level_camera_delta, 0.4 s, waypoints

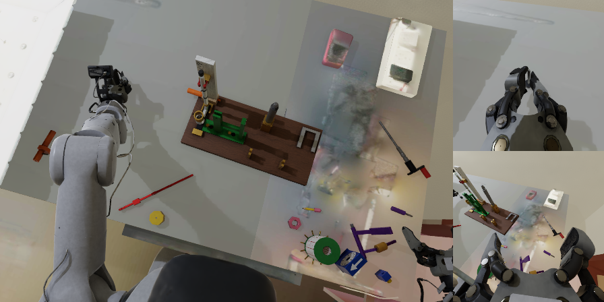R 465 711 -10, -12 26 96, 99 -2 13, 121. L -365 967 477, -4 37 93, 100 1 4, 4. Camera 1031, 0 98 21, 100 0 0

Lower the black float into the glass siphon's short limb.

L512464492500500500496
